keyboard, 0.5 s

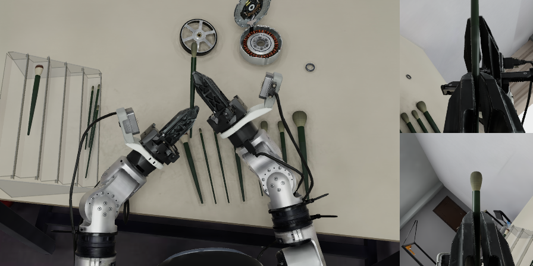R -16 618 403, -62 -44 65, 14 75 64, 7. L -26 655 360, 72 -33 61, 21 -73 -65, 6. Camera 849, -2 90 44, 100 2 0

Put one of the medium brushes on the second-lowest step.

R> a2 f1 z21 L> x6
